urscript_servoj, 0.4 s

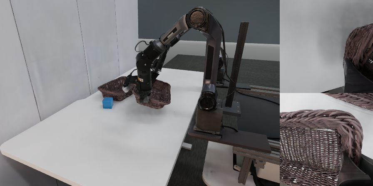R joints 31 109 -66 23 29 -4, 346 -46 113, 21 41 -89, 33 -88 -33, 13. L joints 0 94 -46 -33 45 14, 280 223 122, 9 -37 -92, 14 -92 38, 16. Camera -13 976 505, 36 -84 -40, -92 -39 -1
servoj([0.5329, 1.9004, -1.1521, 0.3951, 0.5044, -0.0723]) # right
rq_move(222) # right
servoj([-0.0057, 1.6357, -0.8007, -0.5701, 0.7804, 0.2488]) # left
rq_move(213) # left

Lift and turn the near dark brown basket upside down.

servoj([0.6512, 1.7501, -0.8504, 0.3469, -0.0287, 0.0019]) # right
rq_move(255) # right
servoj([-0.0063, 1.6687, -0.9948, -0.4214, 0.9736, 0.2900]) # left
rq_move(220) # left
